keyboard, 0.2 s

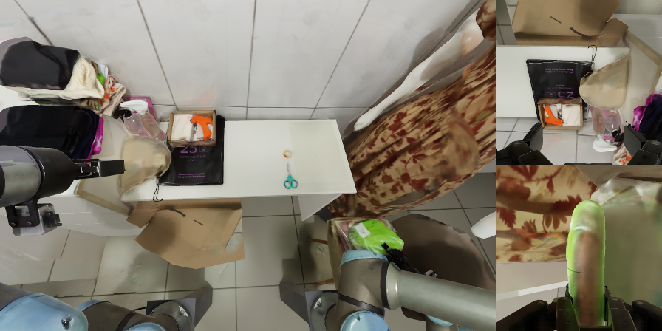R 642 965 64, -22 52 82, 13 85 -51, 30. L -303 407 192, -1 87 50, -100 2 -5, 88. Camera 850, 3 90 44, 100 -3 0

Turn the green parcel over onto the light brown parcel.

R> f2 s1 x30
